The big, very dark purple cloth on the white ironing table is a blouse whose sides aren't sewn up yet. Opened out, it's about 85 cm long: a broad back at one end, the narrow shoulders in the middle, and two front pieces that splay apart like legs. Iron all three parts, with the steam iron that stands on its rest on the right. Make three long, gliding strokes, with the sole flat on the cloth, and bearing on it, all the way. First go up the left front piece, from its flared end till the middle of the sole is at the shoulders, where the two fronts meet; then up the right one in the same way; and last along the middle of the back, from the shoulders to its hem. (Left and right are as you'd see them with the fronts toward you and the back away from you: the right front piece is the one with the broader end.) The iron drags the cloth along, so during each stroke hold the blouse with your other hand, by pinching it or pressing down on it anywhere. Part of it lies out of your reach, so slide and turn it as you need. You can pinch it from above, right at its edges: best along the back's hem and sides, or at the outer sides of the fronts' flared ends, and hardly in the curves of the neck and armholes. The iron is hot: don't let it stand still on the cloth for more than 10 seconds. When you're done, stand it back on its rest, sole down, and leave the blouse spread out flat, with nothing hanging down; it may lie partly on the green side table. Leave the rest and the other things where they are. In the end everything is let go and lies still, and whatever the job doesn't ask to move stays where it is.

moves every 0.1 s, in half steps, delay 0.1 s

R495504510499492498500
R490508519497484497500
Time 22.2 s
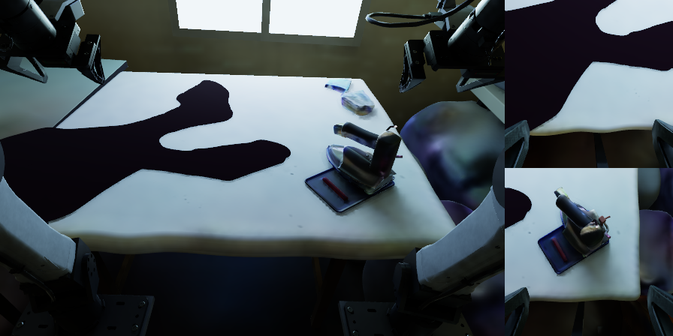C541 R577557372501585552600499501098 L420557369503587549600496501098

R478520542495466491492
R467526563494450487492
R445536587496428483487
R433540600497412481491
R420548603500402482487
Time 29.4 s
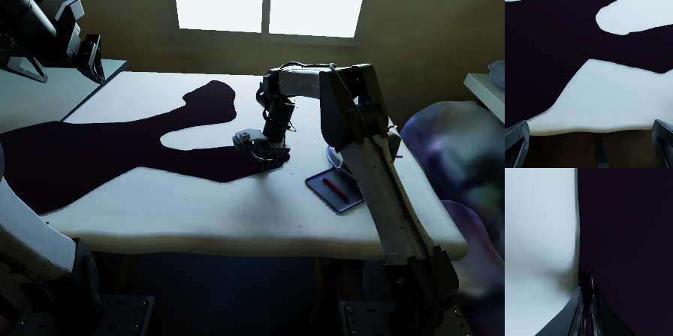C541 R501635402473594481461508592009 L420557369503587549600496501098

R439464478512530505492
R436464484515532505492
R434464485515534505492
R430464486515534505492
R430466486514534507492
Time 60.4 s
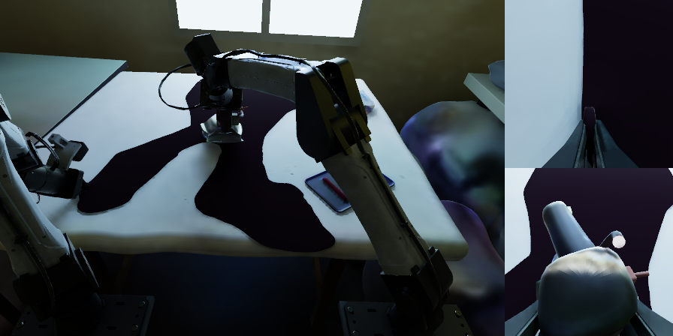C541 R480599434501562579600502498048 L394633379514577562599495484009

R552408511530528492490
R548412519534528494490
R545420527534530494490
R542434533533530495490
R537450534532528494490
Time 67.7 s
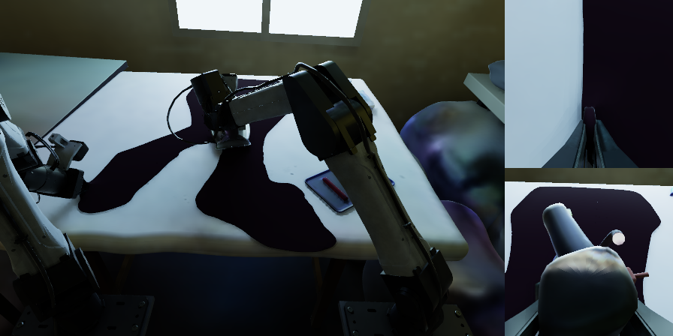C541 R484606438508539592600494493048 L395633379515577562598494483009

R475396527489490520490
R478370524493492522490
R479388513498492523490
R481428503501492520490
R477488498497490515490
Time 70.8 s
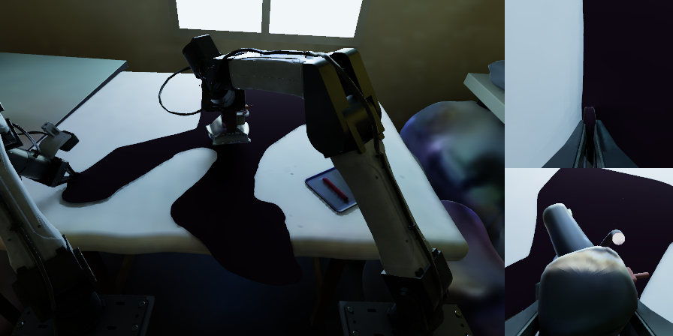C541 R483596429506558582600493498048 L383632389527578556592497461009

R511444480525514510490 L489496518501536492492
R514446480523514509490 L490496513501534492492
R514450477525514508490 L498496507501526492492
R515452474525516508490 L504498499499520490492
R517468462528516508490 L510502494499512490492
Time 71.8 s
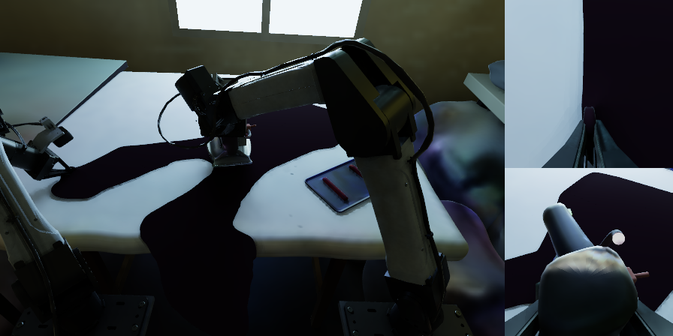C541 R485603409509549587600496492048 L377633395539578549581498441009

R543648431488498476490 L509504495498502491492
R554678425470492462490 L509504495498502491492
R567666437467494447490 L509504495499502493492
R583658447468496435490 L509502495499502493492
R593640467471502433490 L509500495500502494492
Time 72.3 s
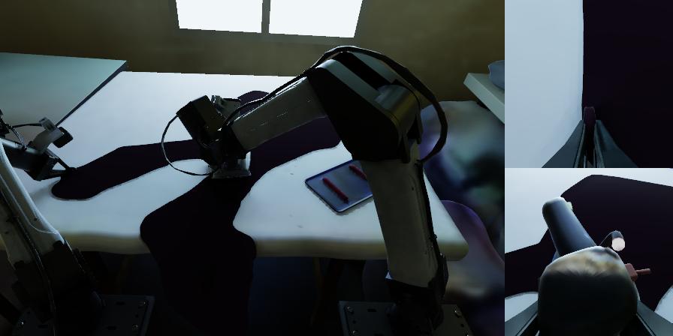C541 R485608404507543590600500492048 L377634394540577549580496441009

R602628483478506432490 L507500496
R615628504476508436490 L509500498
R626630523475508440490 L507500499
R636630541474510446490 L506500498
R638632550473512450490
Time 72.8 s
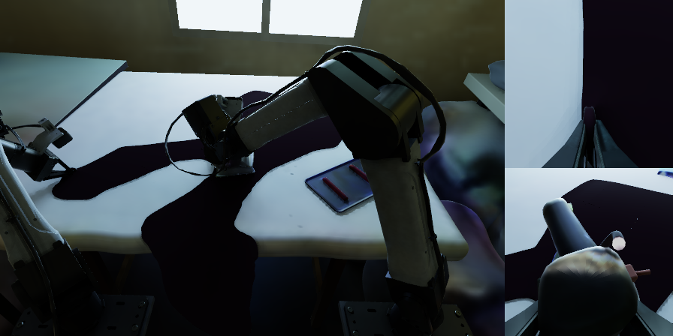C541 R490608410509541591600496492048 L378634394542577549580494440009

R628632548474508454490
R612632544473504460490
R591632541471500464490 L497502503
R578632541471496469490 L494502502
R572630546470494471490 L494502502
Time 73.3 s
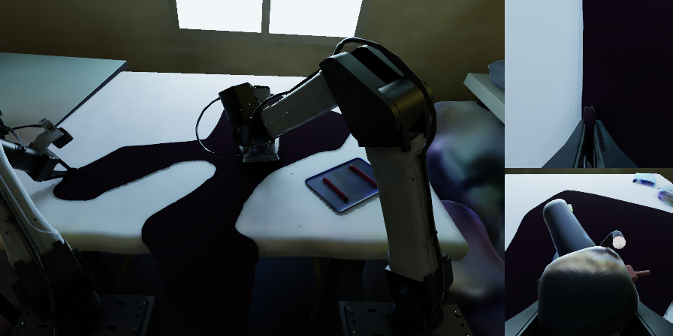C541 R506607424517540590599494484048 L379633394543576549579494440009

R574630552471494472490 L494502502
R575628557471496475490 L494502502
R575628557472496477490 L496502501
R572628556472496477490 L496502501
R570626553473494478490 L496502501
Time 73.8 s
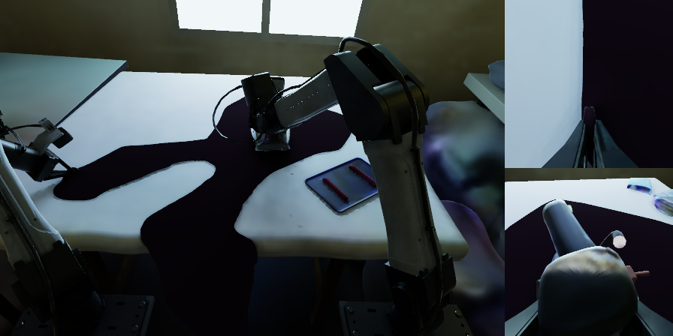C541 R517608439519539590598495481048 L378633394543576549579494439009

R567626556472494479490 L497502500
R565624557473492481490 L497502500
R564624559473492484490 L499502498
R565624557473492484490
R564622559474492485490
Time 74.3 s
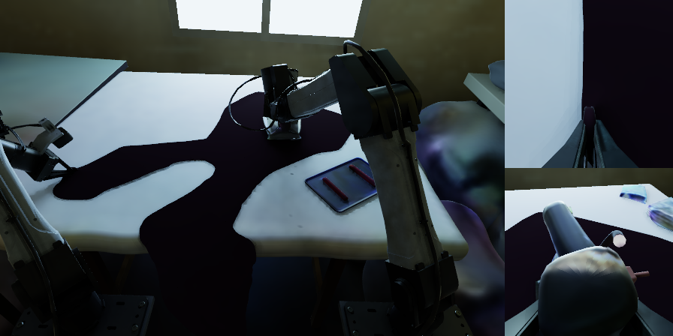C541 R526608452520538590598496480048 L378633394542576549579495439009

R562622560474492485490
R561620561475492487490
R559620563475492487490
R558620561475492490490
R558620561475492490490
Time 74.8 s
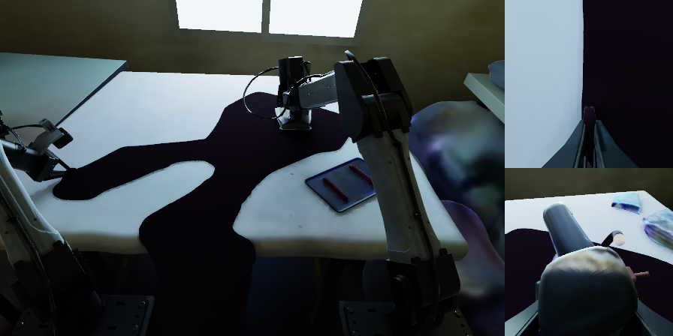C541 R537608468523537590597496476048 L378634394542576549580495440009

R551626553474490491490
R545630549472488489490
R522616531472484492490
R499600517472480498490
R486522515488480505490
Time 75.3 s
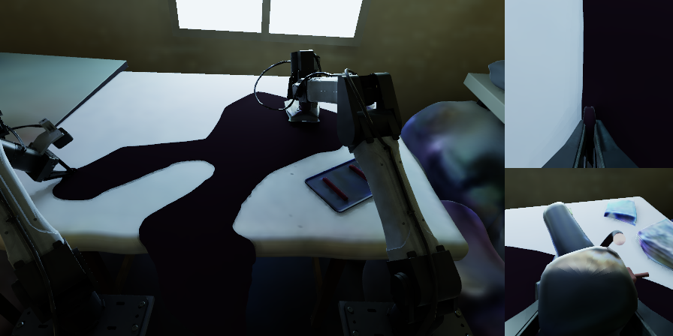C541 R545608479524538589597496475048 L378634394542576549580495440009

R480444520506482513490
R482390507512482516490
R487338498518484518490
R497330466517486517490
R506316437513488512490
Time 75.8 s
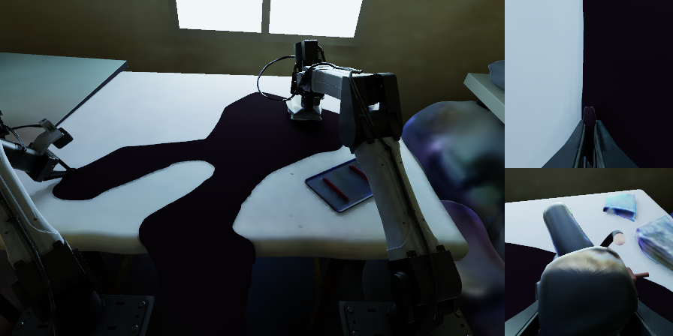C541 R546605478523545586597497476048 L378634394542577549580495440009

R517316398515490508490
R527316369515492505490
R526322380521492506490
R519334412529492506490
R505354472539492509490
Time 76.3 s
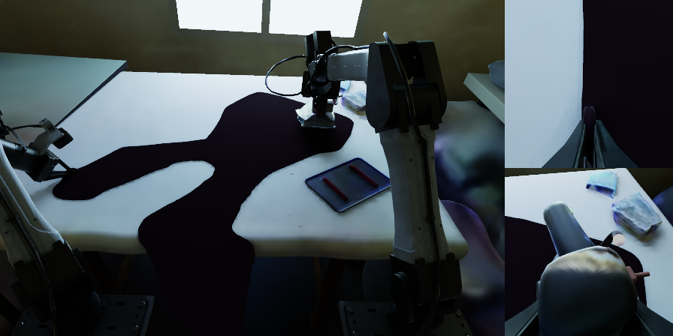C541 R553596453525557578596492475048 L378634394542577549580495440009

R490380516546492510490
R482408534543490510490
R481426533538490510490
R481430530535490510490
R479430531536490511490
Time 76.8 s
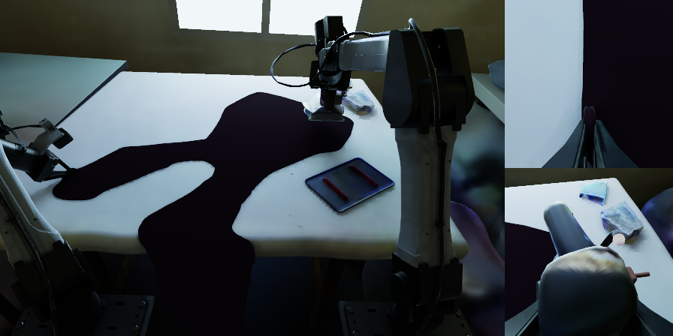C541 R555590452525554580596493474048 L378634394542577549580495440009

R479428531538490510490
R481422533539492511490
R483410538542494512490
R486400541546496510490
R490398543545498509490
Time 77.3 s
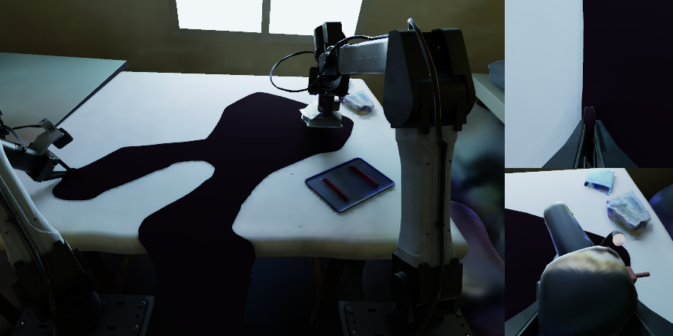C541 R553593450521557579597493479048 L378634394542577549580495440009

R493402543545500509490
R494416545542502509490
R494430545539502509490
R492438546538502507490
R492438546538502507490
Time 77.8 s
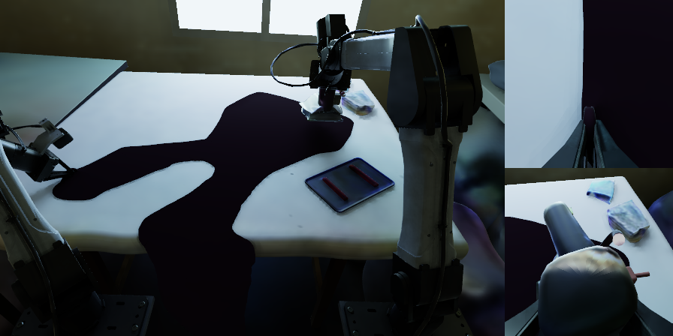C541 R553589450521555581598495479048 L378634394542577549580495440009

R496438535538502507490 L498498501
R500436524538502507490 L498494501
R506440495535502507490 L486492517
R514440467534502505490 L475490532
R522440436534502505490 L451490563
R527434424536502506490 L433498582
R530432421539502506490 L427506590
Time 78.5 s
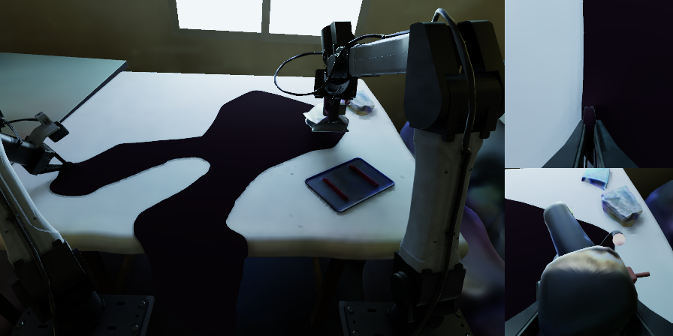C541 R556592437521558579598493479048 L373631400541576550580496440009

R530432427541502507490 L433510584496498495492
R526436435541502507490 L457510551492490494492
R523444444541500507490 L480510517491484492492
R516452452539500506490 L511510467491474492492
R512460458536498506490 L518510442493468495492
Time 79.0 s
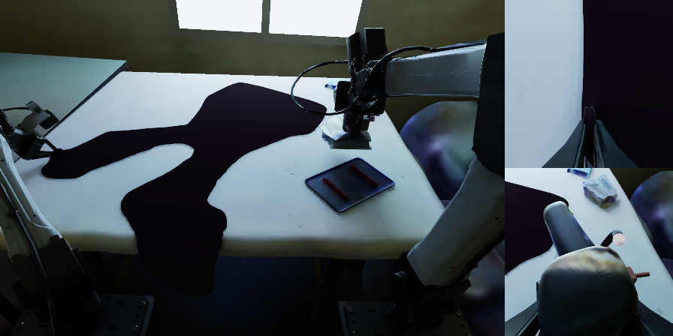C541 R564586409523555580597494477048 L362634411540576551583494444009

R508466467534498505490 L523494425498462501492
R508468472534498505490 L510492426501458507492
R506470482534496505490 L494490426503454513492
R505476488531496505490 L485490428503452516492
R498480504528496505490 L484488429504450517492
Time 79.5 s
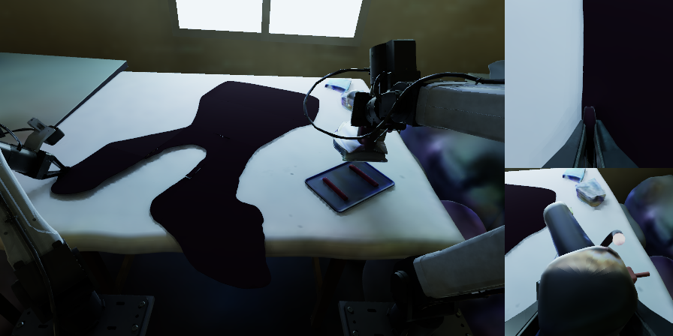C541 R568583394523550584597496476048 L375634391534576556592486463009

R494482518525496505490 L484486429504450517492
R489484530524496506490 L484486429504450517492
R487486540522496504490 L483486428503450519492
R487486543521496506490 L479486433502454517492
R487486543521496506490 L478486437502456517492
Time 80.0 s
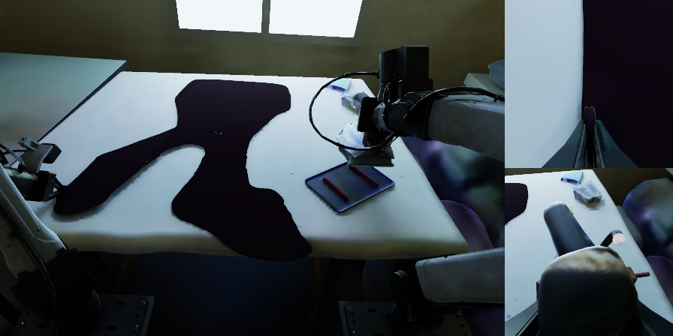C541 R569583390523549584597496476048 L383633373518577561598487487009

R487486543521496506490 L472488455502464517492
R487484546522496504490 L470492468503470516492
R487482546524496506490 L464494489503478516492
R490476546525496505490 L462498499502484514492
R490464546528498505490 L461496504502488514492
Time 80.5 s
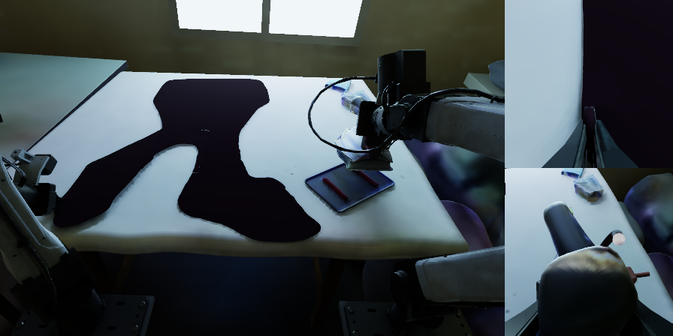C541 R568588390522553582597495478048 L385633366509577563599489500009

R492444546534500505490 L463498503500488513492
R495426546539500506490 L467498502500490513492
R495416546544502505490 L469500501499490511492
R495414546545502506490 L469500501499490511492
R495414546545502506490 L469498501501490510492
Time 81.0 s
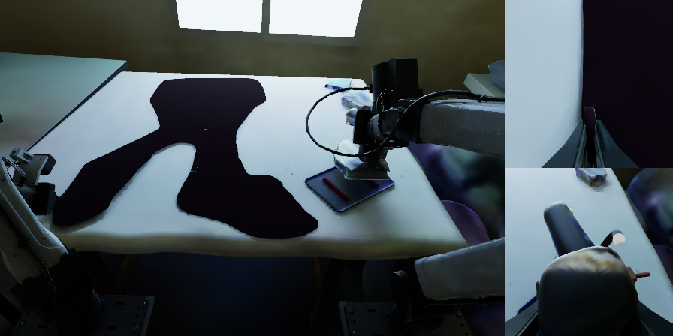C541 R568592390521556580598494479048 L384633366506577563600491501009

R495414546545502506490 L474498501499492508492
R497414545545502506490 L482500500500494506492
R495414546545502506490 L490500501
R495416546545502506490 L496500501
R495416546545502506490
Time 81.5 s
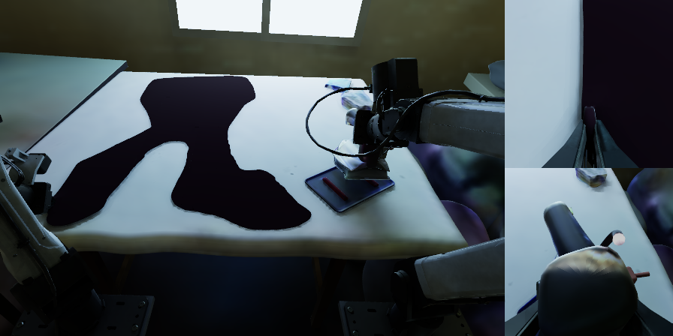C541 R568592390521556580598494479048 L380633366501577564600495505009

R497416545545502506490
R497414545545502506490
R495416546543500507490
R494416545543500507490
R494416545543500507490
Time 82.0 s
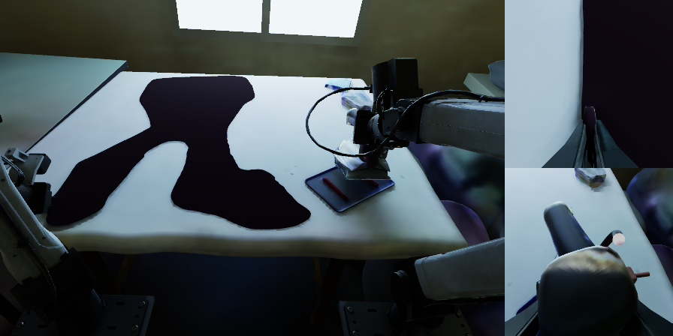C541 R568591390521556580597494478048 L380633366501577563600495505009

R494416545543500507490
R494422545548500506490
R493430543552500508490
R493440541562500510490
R493450538570500511490
R492450536573498511490
R490440538577498513490
R490428540574498513490
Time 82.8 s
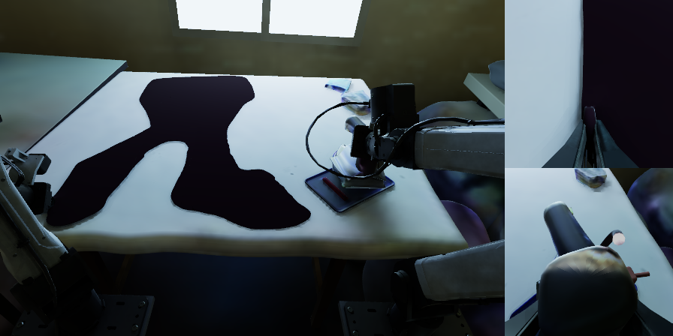C541 R568600389521551584597496478048 L380633366501577563600495505009

R488418545574498513490
R489462533548496509490
R490516513521496506490
R494560487496496501490
R496602464472494498490
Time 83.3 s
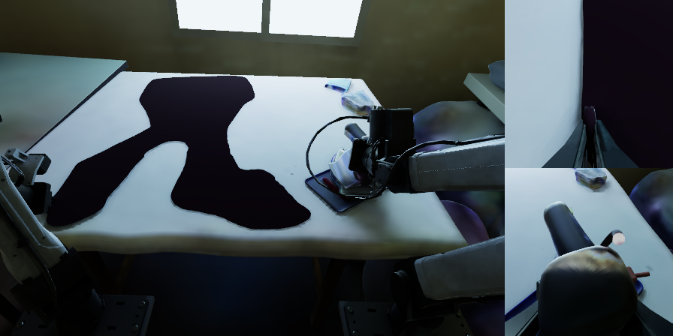C541 R568605388521545587597499477048 L380633366501577563600495505009

R496598464472494498490
R494596466472494498490
R496594464472494498490
R496594464472494498490
R496594464472494498490
R494594463472494498490
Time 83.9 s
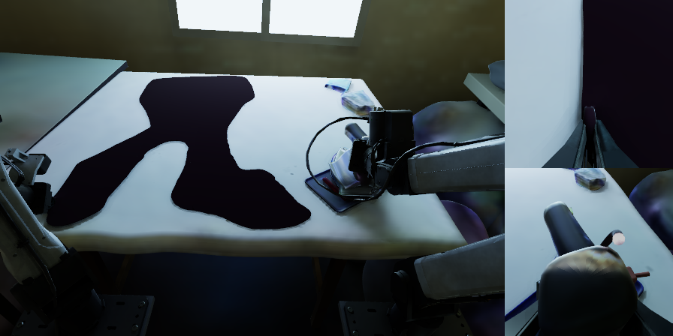C541 R568605388521544587597499477048 L380633366501577563600495505009

R494592463470494499490
R494588463469494498490
R496584461466494497490
R496578461466494497490
R496578461466494497490
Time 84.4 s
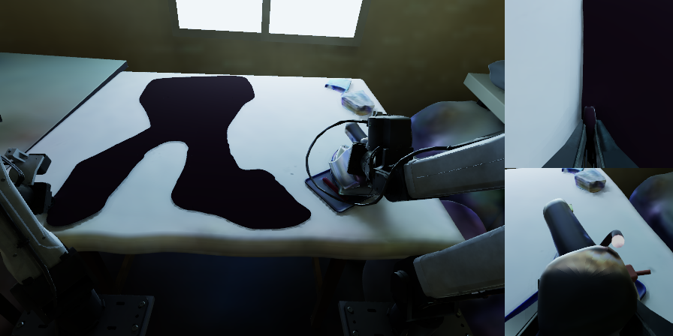C541 R568606388521542588597500477048 L380633366501577563600494505009

R496578461466494497490
R497576463466494497490
R497574463466496497490
R497574463466496497490
R499572462466496497490
R501536483483498499524 L500500500500502500531
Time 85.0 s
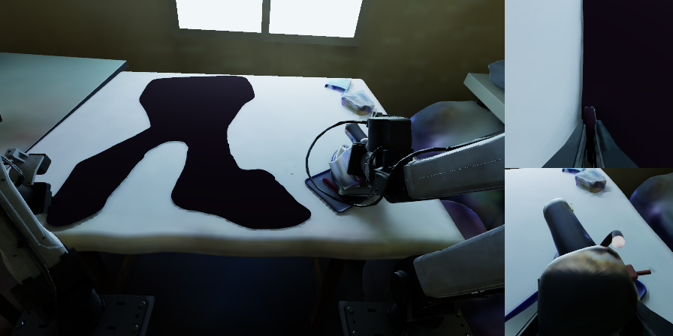C541 R568607388521541589597500477048 L380633366501577563600494505009

R503498503500502500524 L500500500500502500531
R500500503498500501522 L500500500500500500523
L503502497
R502510496493502501500 L503502497
R502514493492500499500 L503502497
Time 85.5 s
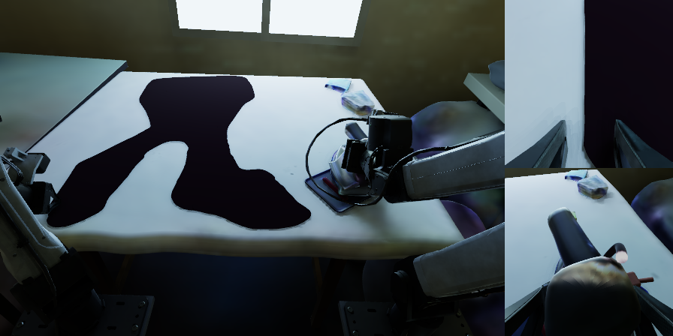C541 R568605390520538590597502478071 L380633367501577564600494505039

R501516492489500499500 L503502497
R501518492489500499500 L503502497
R501516492489500499500 L503502497
R502512493492500499500 L503502497
R502508496 L503502497
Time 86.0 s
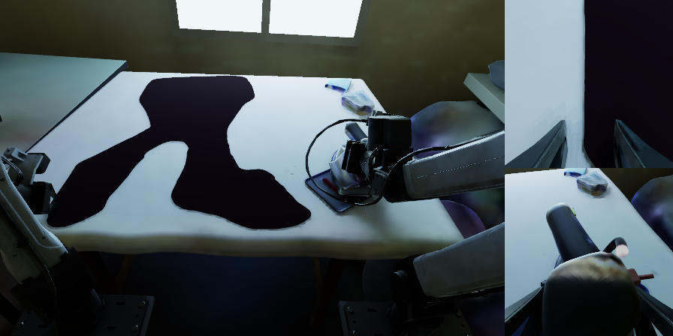C541 R568606389520541589597501477071 L380633367501577564600494505039

R500504497 L503502497
L503502497
R500496500 L503502497
R500494503 L503502497
R500494503
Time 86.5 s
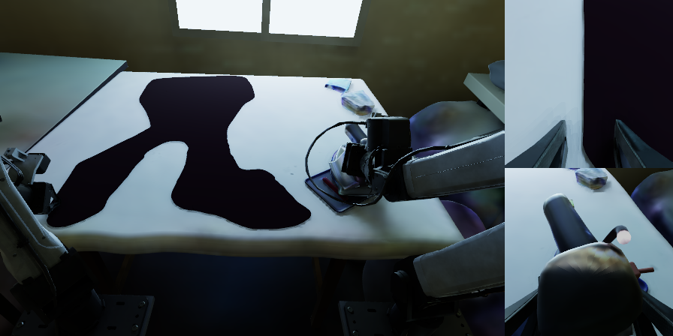C541 R568607388520543588597500477071 L380633366501577563600494505039

R500496503
R500498500
hold
R498492491 L499488498
R496486483 L499476496
R490474461 L498448491
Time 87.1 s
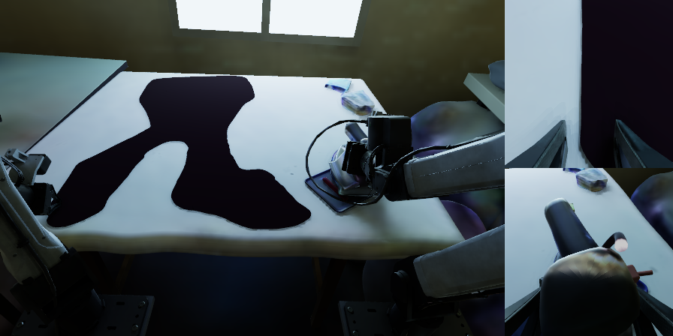C541 R568605388520541589597501477071 L381633366502578563600493505039

R489470441 L494424490
R484468424493502498500 L491406489
R489476414488504495500 L492402491
R494486413482506494500 L501424489
R498488418481508493500 L507446486
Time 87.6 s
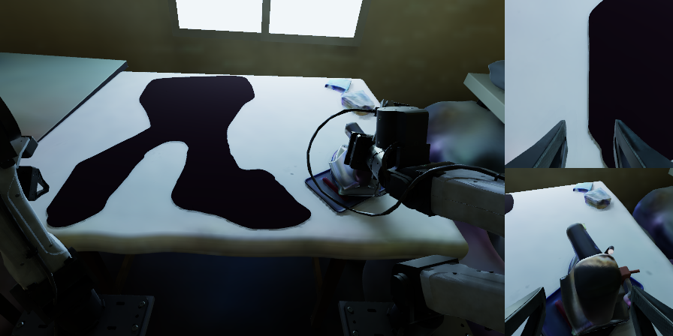C541 R563591377516535592598505481071 L379617364498577564600497506039

R504500431481508493500 L508472491498504494500
R508510445482510492500 L505482496
R517520464484510490500 L500484503
R514524480485508492500 L494482505
R514518488491508492500 L491480508
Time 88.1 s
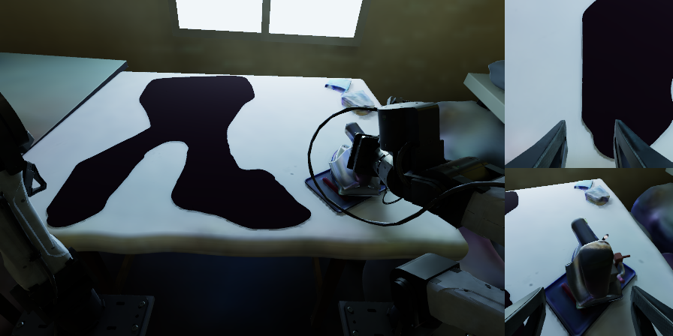C541 R562588368518539590598504479071 L381616362502579562600493505039

R510508494495506494500 L489480509505500503500
R507504496496504495500 L491482508505500503500
R506504498 L495490504
R503502497 L497494503
L497496503
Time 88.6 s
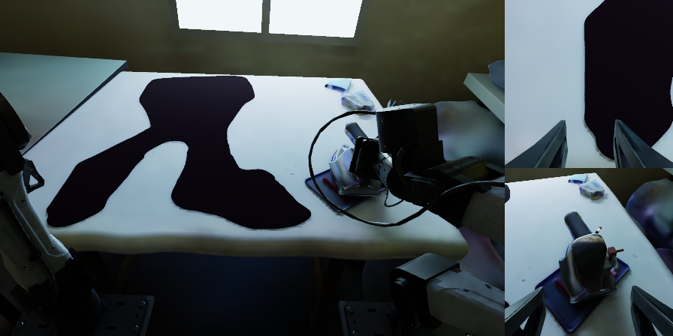C541 R563589367520540589597502477071 L380614363502578563600494505039

L497496503
hold
hold
hold
hold
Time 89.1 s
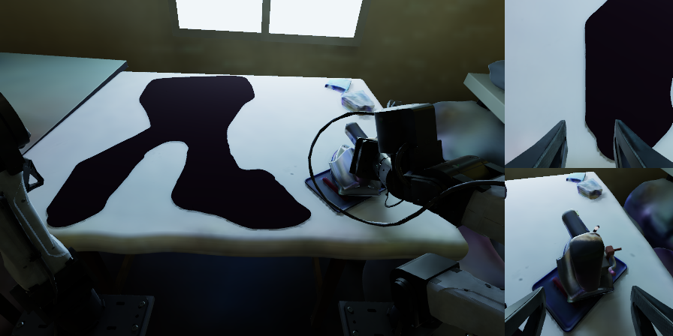C541 R563589367521541589597501477071 L380613363502577563600494505039

hold
hold
hold
hold
hold
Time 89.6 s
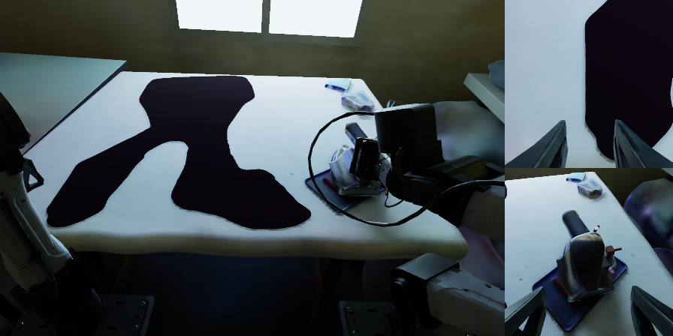C541 R563589367521541589597501477071 L380613363502577563600494505039

hold
hold
hold
hold
hold
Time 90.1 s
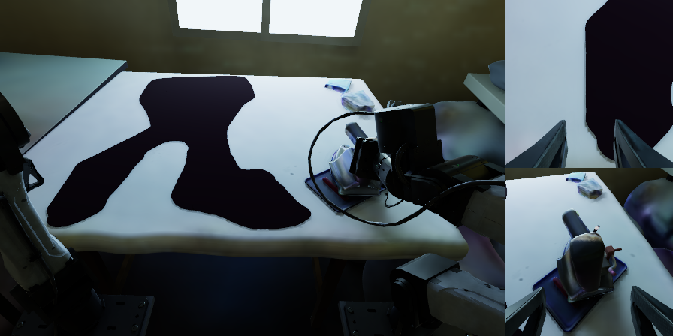C541 R563589367521541589597501477071 L380613363501577564600494505039

done
